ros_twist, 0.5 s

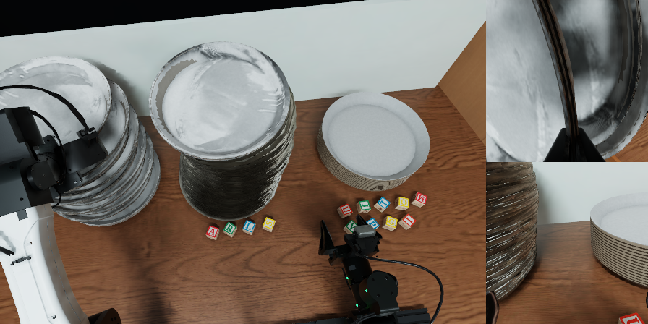R 243 -235 176, 99 6 -8, 6 -100 -6, 92. L 377 364 376, 57 30 -77, -69 -33 -64, 6. Camera 54 11 912, 46 -3 -89, -10 -99 -2

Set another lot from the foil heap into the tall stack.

right_twist: {linear: {x: 0.000, y: 0.000, z: 0.000}, angular: {x: 0.00, y: 0.00, z: 0.00}}
right_gripper: {position: 0.092}
left_twist: {linear: {x: 0.000, y: 0.000, z: -0.001}, angular: {x: 0.00, y: 0.00, z: 0.00}}
left_gripper: {position: 0.000}
